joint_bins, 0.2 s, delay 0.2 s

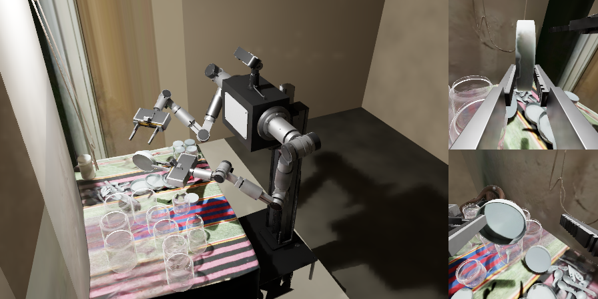R joints 131 -112 -52 -111 31 107 -59, 576 -176 342, 67 67 -31, 71 -70 0, 92. L joints -82 -105 141 -110 12 27 -6, 549 -53 275, 69 -72 -2, -70 -68 19, 21. Torso joints 652. Base. Head 0 52. Camera 900 1368 1335, -36 -74 -56, -90 44 0

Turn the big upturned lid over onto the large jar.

128 128 128 128 128 128 128 254 109 152 140 138 147 126 168 23 128 128 128 128 128 128
